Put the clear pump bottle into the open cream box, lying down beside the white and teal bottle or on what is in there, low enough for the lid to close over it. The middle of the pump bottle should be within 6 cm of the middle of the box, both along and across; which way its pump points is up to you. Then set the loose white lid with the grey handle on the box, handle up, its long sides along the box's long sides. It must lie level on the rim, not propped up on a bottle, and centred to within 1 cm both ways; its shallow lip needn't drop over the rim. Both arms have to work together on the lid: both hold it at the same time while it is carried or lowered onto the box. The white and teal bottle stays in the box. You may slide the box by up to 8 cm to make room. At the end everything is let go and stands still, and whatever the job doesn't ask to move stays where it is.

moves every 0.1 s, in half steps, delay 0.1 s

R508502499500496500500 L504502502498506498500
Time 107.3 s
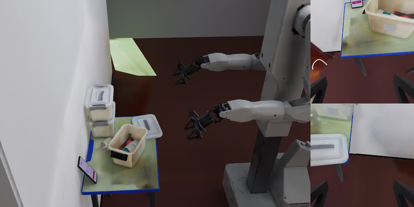C534 R524772724421561501490485598089e676743730 L536774584422561488495513599089e686743600 E500547

R519510493500492498500 L508506501496512498500
R531516492500486498500 L514510503492520495500
R543522493498482498500 L519512493488526493500
R557530492500478496495 L523514488487532493500
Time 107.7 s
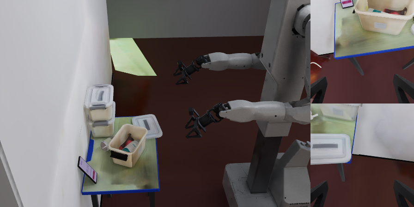C534 R527773723421561494482486597089e679742735 L537775589423564499509513599089e687742593 E500547

R561532491500474496495 L523514486485534493500
R563528489498470496494 L521512490483534493500
R563528493500472496500 L519512493485534493500
R561526495500472496495 L517510493487536493500
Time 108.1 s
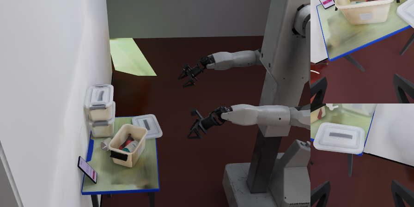C534 R538777720424562479463487592081e686739746 L542779591428568513535520592089e689738576 E500547

R561528489500470496500 L515508491484534495500
R559526488500470496500 L509502485484534497500
R559526492500472496500 L509504489484534495500
R559526492498472496494 L509506489485534493500
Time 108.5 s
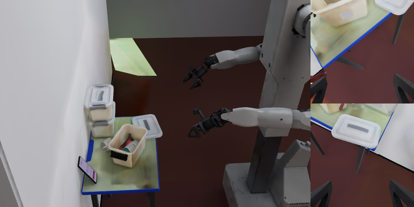C534 R548781718431563463445488583078e691735758 L546781594436572526558524578089e687732562 E500547

R559526490498472496494 L507504488486534495500
R559526488500472494494 L507502488486534495500
R559526490500472494500 L507504488484534495500
R557524492498472496500 L507504490486536495500
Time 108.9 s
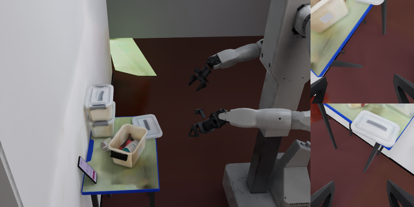C534 R558784714441563450429490570069e694730767 L549783596448577535577526558089e682725552 E500547

R557526494498472496500 L505502488486536495500
R559528492500472496495 L503500486486534495500
R559526492500470496495 L503500488486534495500
R559526492500470496494 L503500492486534497500
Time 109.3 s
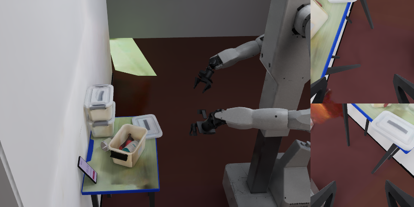C534 R568787712454563438416492554064e694726775 L552784598462582542591525533089e675720545 E500547

R556526496500472496500 L505502492486534495500
R557526494500472496500 L507502492486534495500
R559526492500472494500 L503502492486534495500
R557526492500472496494 L502502494488534495500
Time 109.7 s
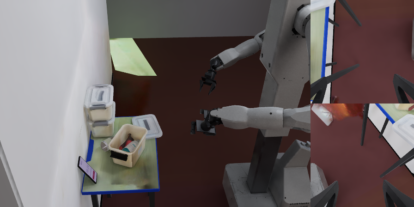C534 R578791709468563429407494536060e693722780 L556786600477587543597522506089e668717542 E500547

R555524494500472498494 L502502494488534495500
R557524494500472496494 L504502494488534497500
R555522494500472496500 L504504494486534497500
R553522494500472496500 L506504496486534495500
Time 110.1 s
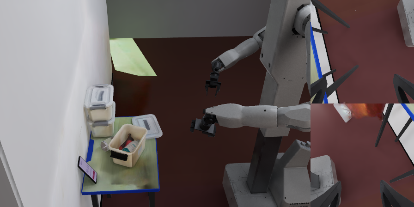C534 R589795707484563424402496517051e692720784 L559788601492591541596518479089e662714542 E500547

R555522494498472496500 L504504498488534495500
R557522492498472498494 L504502500488534495500
R557524492500472498494 L506504504488534495500
R555522494500474496494 L505506510490532495500
